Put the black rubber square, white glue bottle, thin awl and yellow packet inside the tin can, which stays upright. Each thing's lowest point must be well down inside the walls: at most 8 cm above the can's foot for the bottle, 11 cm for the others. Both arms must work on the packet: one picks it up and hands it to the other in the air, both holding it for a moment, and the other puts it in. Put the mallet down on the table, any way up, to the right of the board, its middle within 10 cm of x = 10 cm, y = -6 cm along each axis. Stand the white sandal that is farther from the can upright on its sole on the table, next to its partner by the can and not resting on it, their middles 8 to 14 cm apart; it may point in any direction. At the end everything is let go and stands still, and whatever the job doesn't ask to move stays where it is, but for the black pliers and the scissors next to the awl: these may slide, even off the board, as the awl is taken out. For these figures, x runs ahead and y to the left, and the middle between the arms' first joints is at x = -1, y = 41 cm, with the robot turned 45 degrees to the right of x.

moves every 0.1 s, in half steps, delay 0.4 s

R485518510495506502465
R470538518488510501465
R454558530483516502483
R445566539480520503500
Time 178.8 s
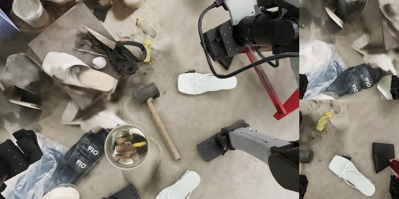C580 R544622308476589538587502550094 L426620243477588542588500548094

R445564543482526504500
R445560543484528505500
R443560542483528507500
R444562540481528506500
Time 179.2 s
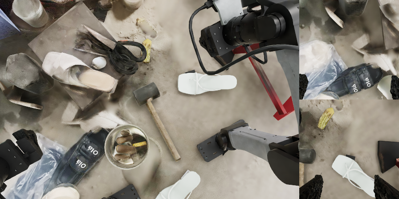C580 R539629310477592532588505548060 L426620243477588542588500548094

R444564540481528506500
R441562538481528506500
R438558539483526507500
R435554540483526507500
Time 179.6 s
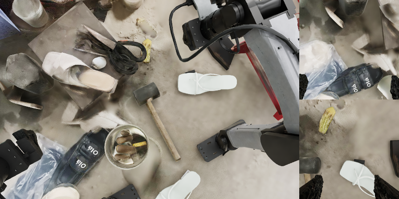C580 R531640316480595523592510537060 L426620243477588542588500548094

R433550544485526508500
R432546543484526509500
R430548537481526510500
R429550535481526510500
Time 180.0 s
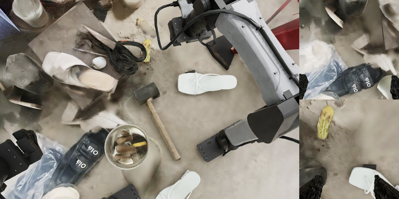C580 R524653321484598513596513525060 L426620243477588542588500548094

R430548528481524510500
R445532518484518509500
R452526513485516510500
R458520511486514509500
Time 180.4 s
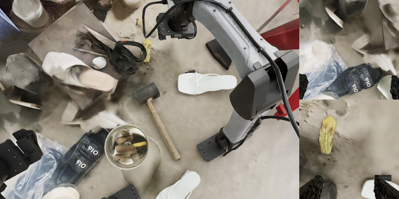C580 R516663327485599506598514512060 L426620243477588542588500548094

R459522509487514507500
R460522506487512507500
R464518499487510507500
R469512499488508505500
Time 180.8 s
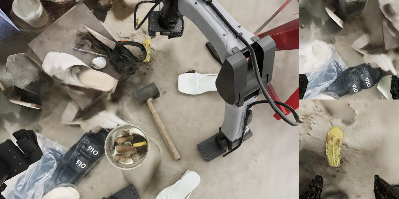C580 R510670332483599501599517503060 L426620243477588542588500548094

R470510500490506506500
R471510498490506506500
R473514495488506505500
R473512495489506503500
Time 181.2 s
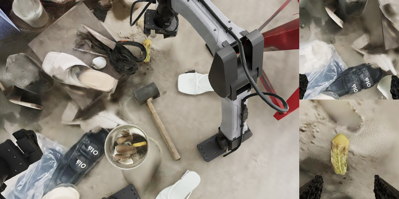C580 R506674334482598499598518497060 L426620243477588542588500548094

R477508492489504503500
R482504488490504501500
R485502485490502501500
R486500483490502501500
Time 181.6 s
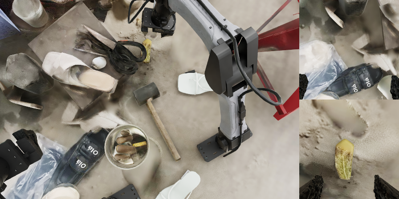C580 R504676336481598498598519495060 L426620243477588542588500548094

R488502484490502501500
R489502483490502501500
R492504482490500501500
R497502485491500500500
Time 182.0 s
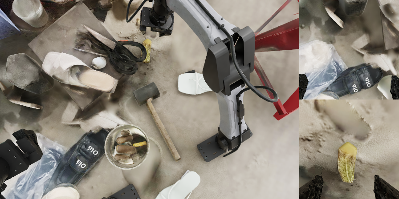C580 R503676337480598498598520494060 L426620243477588542588500548094

R500500491
R503500495
R502500496
hold
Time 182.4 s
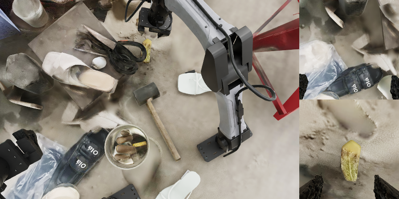C580 R501677336479598496598520493060 L426620243477588542588500548094

hold
hold
hold
R497526496498502495500
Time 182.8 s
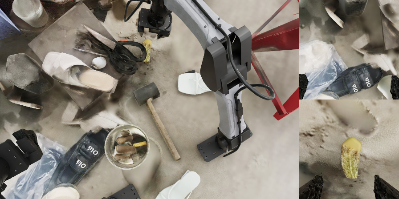C580 R501677335479598494598520492060 L426620243477588542588500548094

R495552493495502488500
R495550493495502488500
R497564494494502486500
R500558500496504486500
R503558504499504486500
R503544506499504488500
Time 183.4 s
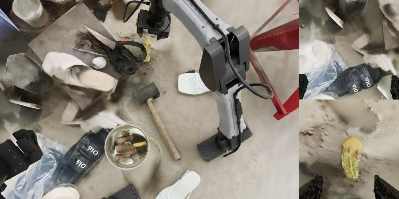C580 R500679334481598492598519492060 L426620243477588542588500548094

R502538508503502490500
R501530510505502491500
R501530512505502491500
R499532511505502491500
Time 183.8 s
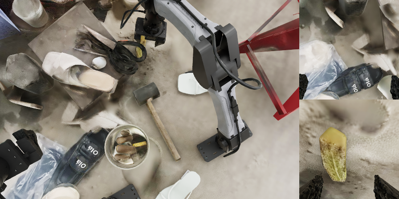C580 R499687331485598486599513490060 L426620243477588542588500548094

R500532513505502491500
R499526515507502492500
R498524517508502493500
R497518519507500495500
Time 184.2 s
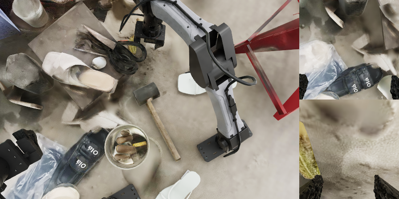C580 R499691330488598483599510489060 L426620243477588542588500548094

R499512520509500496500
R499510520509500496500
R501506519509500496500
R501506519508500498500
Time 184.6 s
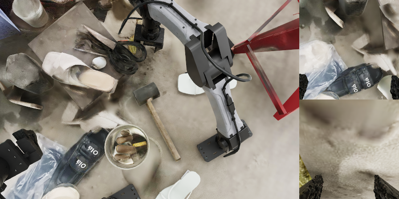C580 R499694329491598481599506488060 L426620243477588542588500548094

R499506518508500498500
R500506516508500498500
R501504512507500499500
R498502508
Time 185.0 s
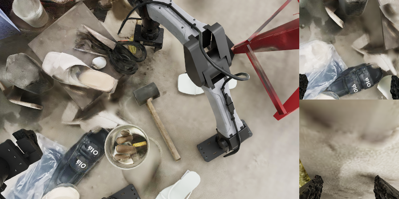C580 R499695329492598482599506487060 L426620243477588542588500548094

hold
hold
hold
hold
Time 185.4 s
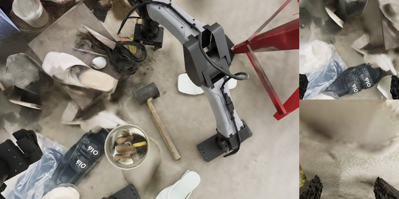C580 R499696331493599485599505488060 L426620243477588542588500548094

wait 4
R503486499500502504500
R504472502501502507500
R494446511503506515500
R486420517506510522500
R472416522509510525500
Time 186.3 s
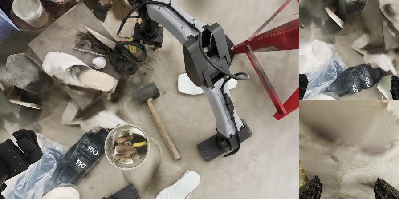C580 R499696332493599486599506488060 L426620243477588542588500548094

R466416525509510525500
R466426529510508524500
R467434528509506521500
R472444522507506517500
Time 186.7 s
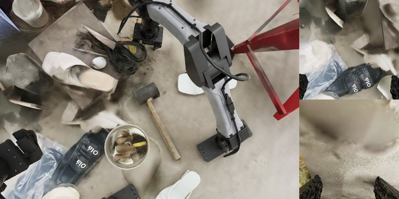C580 R498694332490599486599508487060 L426620243477588542588500548094

R475450521505506516500
R477454517503506515500
R480460516503506515500
R482466513502504513500
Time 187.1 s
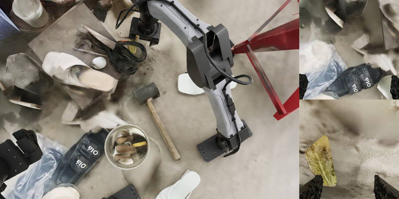C580 R494689334483598490598515484060 L426620243477588542588500548094

R487470511501504512500
R487472511501502510500
R489472512501502510500
R490474510501502510500
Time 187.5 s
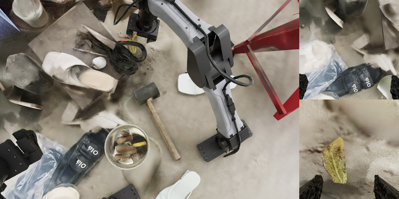C580 R491686336480598492597519483060 L426620243477588542588500548094

R491476509500502509500
R493478508501502507500
R494482506501502507500
R500492500
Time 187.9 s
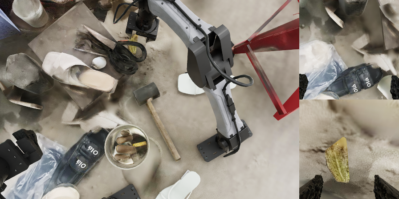C580 R491685336478597493596520482060 L426620243477588542588500548094

R501496498
R503496499
R503496499
R504498500
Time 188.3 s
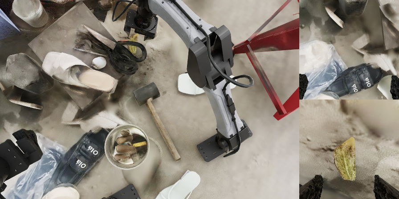C580 R489683337475597494596524482060 L426620243477588542588500548094

R504498500
R504498500
R504498500
R504498500
R503498499
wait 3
R496516503504498493500
R490534506507496488500
R486546509509494482500
R487558511509494480500
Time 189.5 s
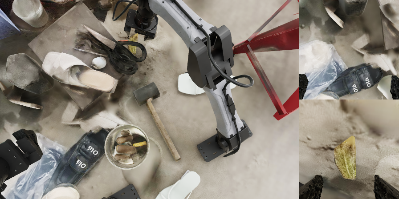C580 R489683337474596493595524482060 L426620243477588542588500548094

R486568506507494479500
R490560501505496482500
R494550503504496484500
R493544508505496487500
R492546507505496487500
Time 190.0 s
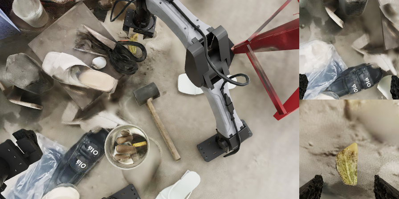C580 R488685339478597496596521484060 L426620243477588542588500548094

R493550501503496486500
R492552498504496484500
R491550500506496485500
R493544501505496487500
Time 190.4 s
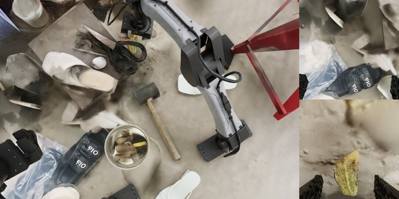C580 R487688340482598498597518485060 L426620243477588542588500548094

R494538503503496490500
R495534504502498492500
R496532503502498492500
R498532499502498492500
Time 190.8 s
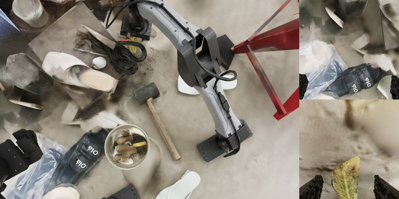C580 R487691339486599498598514486060 L426620243477588542588500548094

R498532499502498492500
R498530499501498494500
R496522498
R496512503
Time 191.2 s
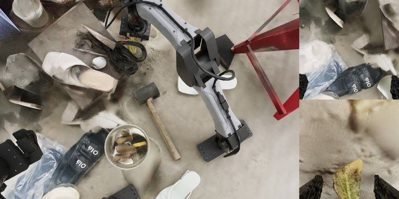C580 R486692340486599499598514487060 L426620243477588542588500548094

R497504505
R498502504
hold
hold
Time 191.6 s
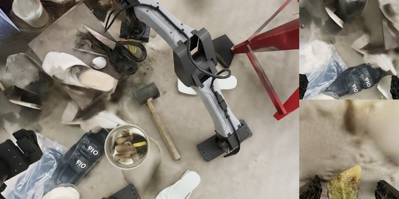C580 R486695339490599498599510488060 L426620243477588542588500548094

R502502496
R502502496
R502502496
R502502496
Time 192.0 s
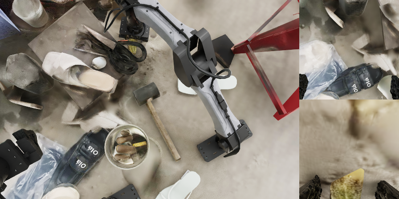C580 R486695340489599500599511488060 L426620243477588542588500548094

R502502496
R502502496
hold
R502502496498500499460 L521504511499502493462
R502502496498500499460 L541506520500506484462
R498498499500500500460 L557508529497508476480
R498498499499500502467 L568510530496508470500
R498496499499500502467 L575508529497506467500
R498496499499500502467 L581506528498506465500
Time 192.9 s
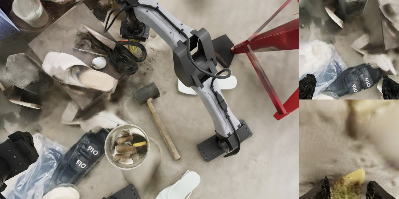C580 R486696340490599500599510488037 L426620243478588542588499547066

R506474494500500504490 L582504526499506463500
R514450491501500507490 L581502528498506462500
R530428482496506512490 L577504526498506465500
R542408482496512516490 L575502525500506466500
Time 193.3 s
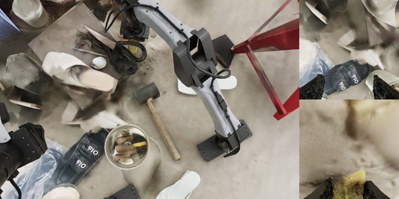C580 R486696340490599500599510488033 L434622249490590541590491542056

R533400489499512520490 L564500516502504471500
R543392496498522524490 L564502516500504470500
R551396494496528525490 L566506520496506469500
R544414490495526522490 L559508518496506473500
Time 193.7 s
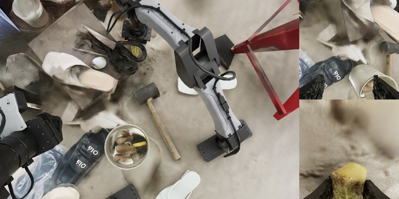C580 R489695336491599496599509487033 L444624254504591541590479539056

R545416492494528524490 L559510521494506469500
R546416486491530525490 L564508521492506468500
R538422489493526521490 L556506519493506471500
R544416485492530523490 L562504520494506469500
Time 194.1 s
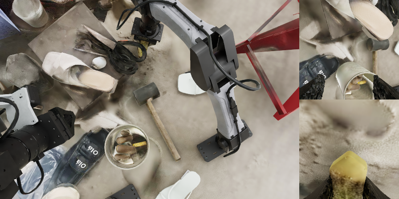C580 R498687332485599492596513476033 L452624257514590542588470536056

R549414476489532524490 L564500521496506469500
R541424474491528520490 L559496518496506473500
R538418468489530521490 L561498522497508471500
R536418454486534522490 L564500528496508469500
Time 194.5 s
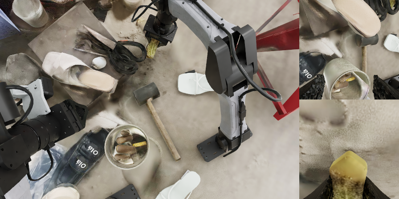C580 R506682330478597488591516462033 L459626260525589538586462534056

R533416434480538524490 L575498534498508465500
R531412426478542524490 L580498536499510463500
R517412418478542524490 L579498536499508463500
R505416410477542526490 L577502535498508462500
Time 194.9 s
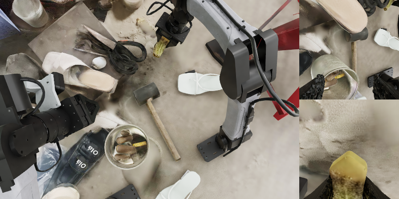C580 R513676326470594486583519447033 L466627263535587535583454532056

R499430431481532522490 L559504525496506469500
R495432434482532520490 L560506523496506470500
R491434432481534522490 L564508525496506470500
R494442435483530518490 L559506521496506473500
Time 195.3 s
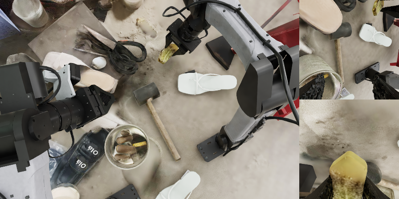C580 R518669315460590483570518431033 L476627268547582533577444528056

R489434435486532522490 L560514523495506475500
R486432433486536522490 L564516525495506475500
R487442441487530520490 L557514521496506478500
R483436439488530523490 L562522524495506479500
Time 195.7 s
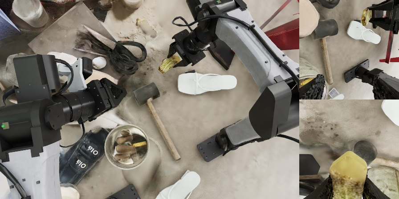C580 R519664303452586481557514419033 L483628271556576531572436527056

R481436435485532524490 L564528525497504480500
R482444440487528520490 L558526522496504482500
R483450464494518520490 L560532523497502485500
R486462488499510515490 L556532526498500487500
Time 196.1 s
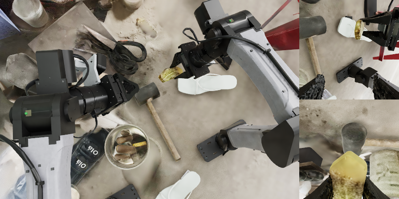C580 R519659293445582483542509410033 L490631275562573529568431526056

R488472498500506513490 L558536522499502488500
R489472499502502513490 L542524518499500490500
R489472499505500512490 L532522520499500493500
R489472499505500512490 L529520518498500495500
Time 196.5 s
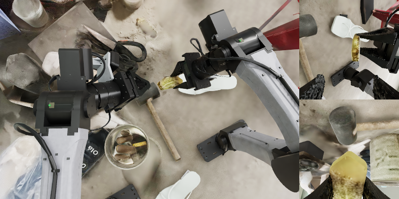C580 R518654285440578485530505405033 L498636277566570528565429526056

R491474500506500510490 L532526513
R493478501505500507490 L529528509
R496484503 L525526509
R498490504 L520524509
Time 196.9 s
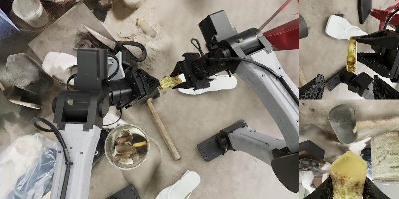C580 R518654285438577485529504404033 L504639280568568528564427525056

R498492504 L520522509
R498492504 L521524507
R500494504 L519522508
R500494504 L516520504
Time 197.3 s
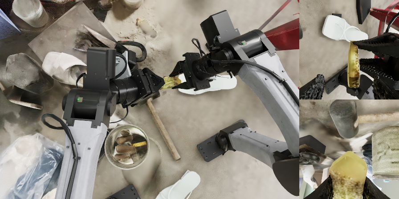C580 R517652285436575486528506404033 L507642281568568527563426525056

R499498502 L510516503
L509514500
L509514500
L509514500
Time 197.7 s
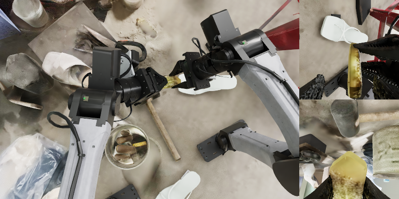C580 R517651285435575486528507404033 L509643282568567528563426525056

L507512499
L505508498
hold
hold
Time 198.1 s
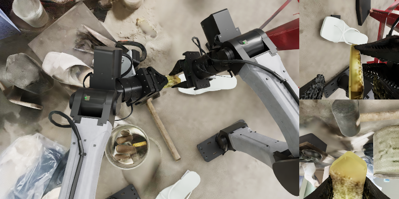C580 R516651285435575486528507404033 L509644282568567528563426525056

hold
hold
L506492501501500498460
L512484504501500498460
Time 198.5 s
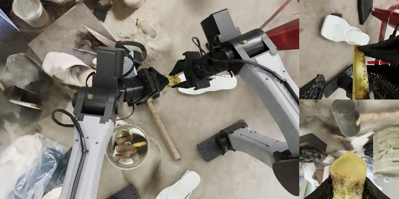C580 R516651285435575486528507404033 L510646282569568527563426526056

L512484504501500498463
L496494500497496505482
L496496500498496504486
L496494500498498504488
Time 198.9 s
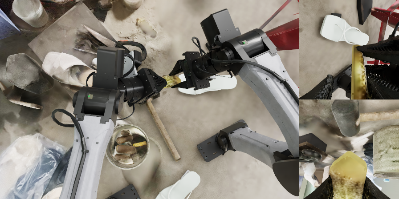C580 R516651285436575486529507404033 L511645283570567527562425525027

L496494500498498504488
L496494500498498504488
L496494500
L496496500
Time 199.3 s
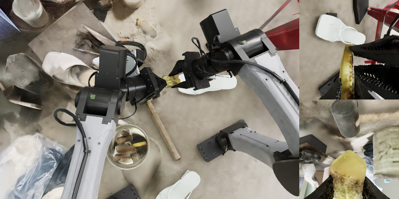C580 R516651285436576487528507404033 L512644283570566527561425525012

L497496501
hold
R504502502
R504504502
R504504502
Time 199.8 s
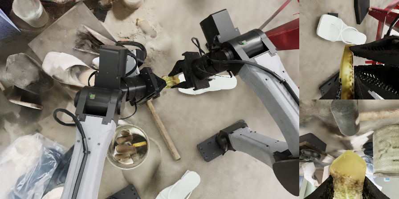C580 R516651285435575486528506404033 L512644283569567527562426526012

R504504502
R504504502
R504502502501498498540
R502502501501498498540
R503502499501500498540
R502500501496504498523 L500494500
R525492504504492500518 L481476492
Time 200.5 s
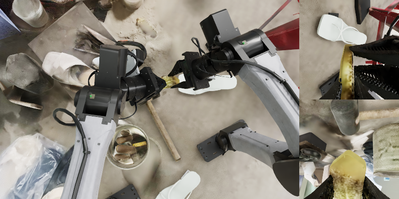C580 R516651285435575486529507404036 L512644283569568527562426526012

R550484509517480502508 L465460485
R555484507523470499500 L450448466504506505490
R545490497522462496500 L441442450507512508490
R525500486513468493500 L460452444507514508490
